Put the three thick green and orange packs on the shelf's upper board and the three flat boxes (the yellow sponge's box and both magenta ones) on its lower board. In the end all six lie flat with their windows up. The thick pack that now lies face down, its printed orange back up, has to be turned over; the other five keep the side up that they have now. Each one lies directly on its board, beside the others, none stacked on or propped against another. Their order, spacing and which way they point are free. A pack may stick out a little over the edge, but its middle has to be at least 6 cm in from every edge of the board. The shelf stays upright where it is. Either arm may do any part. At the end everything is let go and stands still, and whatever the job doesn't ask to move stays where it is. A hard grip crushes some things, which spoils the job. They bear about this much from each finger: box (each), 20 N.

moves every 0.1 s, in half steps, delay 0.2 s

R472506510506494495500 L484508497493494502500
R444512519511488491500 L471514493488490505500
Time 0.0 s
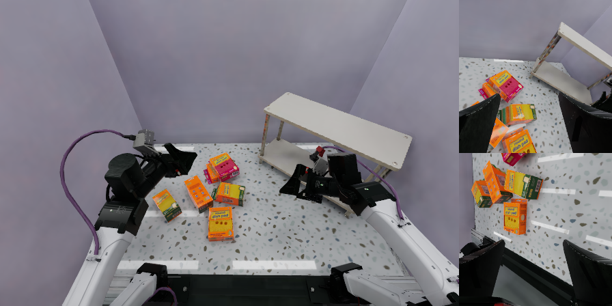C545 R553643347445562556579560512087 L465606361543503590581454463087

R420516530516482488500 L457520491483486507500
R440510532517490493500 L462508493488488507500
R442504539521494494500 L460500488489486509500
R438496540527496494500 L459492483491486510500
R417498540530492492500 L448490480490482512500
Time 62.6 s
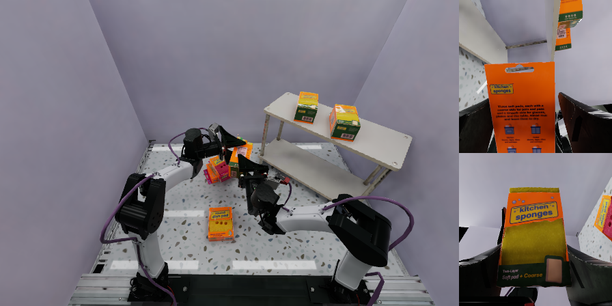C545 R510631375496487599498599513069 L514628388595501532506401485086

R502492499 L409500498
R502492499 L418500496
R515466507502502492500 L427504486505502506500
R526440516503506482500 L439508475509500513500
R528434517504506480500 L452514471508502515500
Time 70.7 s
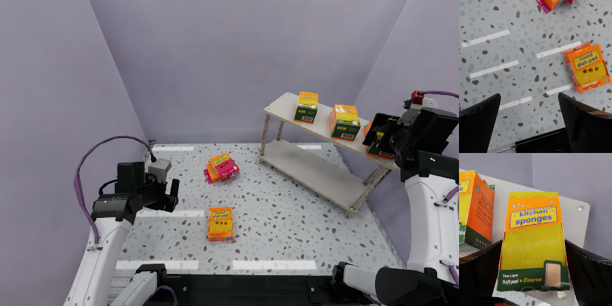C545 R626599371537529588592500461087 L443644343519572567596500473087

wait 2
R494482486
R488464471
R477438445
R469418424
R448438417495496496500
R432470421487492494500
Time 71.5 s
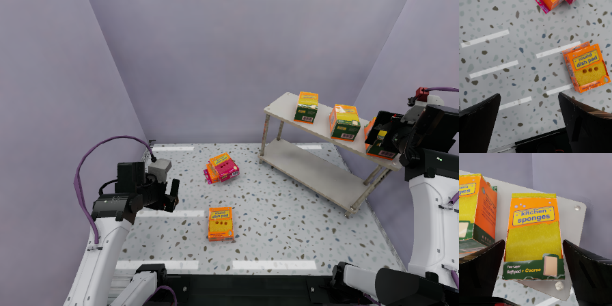C545 R624592366537527589592500461087 L443644344519572567596500473087

R421504430479488494500
R444520456478492496500
R449530481474492488500
R446532500472488481500
R447530509475488480500
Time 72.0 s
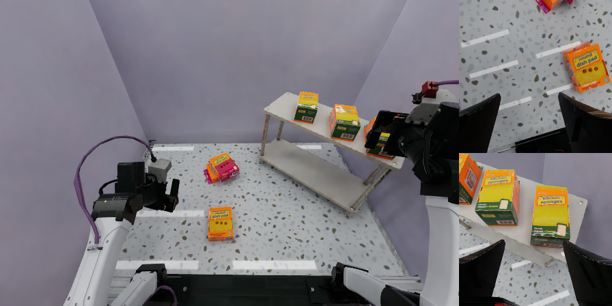C545 R611586355530528591595496469087 L443644344519572567596500473087

R443528514476486474500
R448528513476488470500
R457524512480492471500
R447526515480488469500
R449526518481490465500
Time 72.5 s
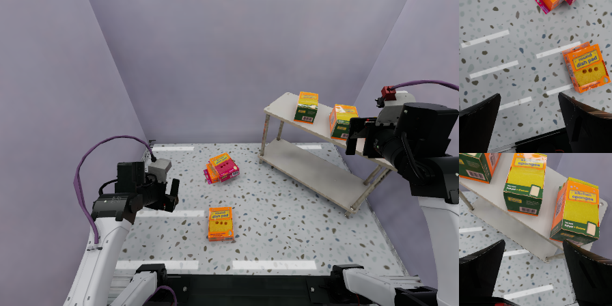C545 R595590357518536592597481488087 L443644344519572567596500473087

R456522516483492468500
R447528522483488466500
R449530524483490466500
R449526522485490466500
R440532526486488464500
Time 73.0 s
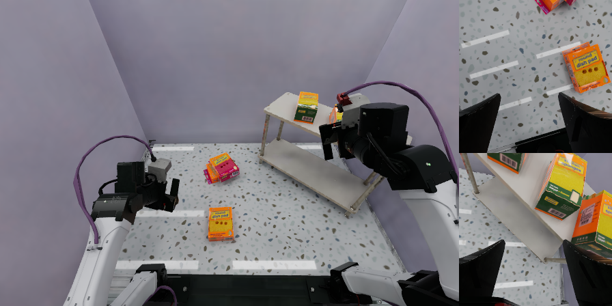C545 R583594361514540590594465501087 L443644344519572567596500473087

R439536528486488464500
R437536529488488463500
R432540532490486464500
R431544534490486464500
R430546537492486464500
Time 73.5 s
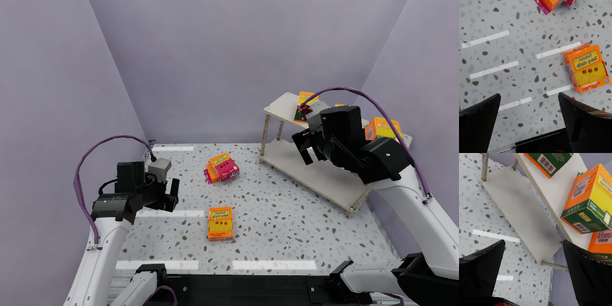C545 R569601365509546588585450517087 L443644344519572567596500473087

R447540530494492471500
R447546530494492471500
R443550529494492471500
R434556532495488469500
R441554528494490471500
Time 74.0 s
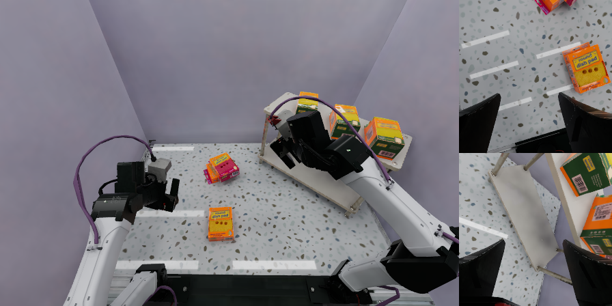C545 R557608370507549587574439528087 L443644344519572567596500473087

R443558529495488469500
R443556529497488470500
R434562530497486468500
R442556524498490472500
R442560524499488470500
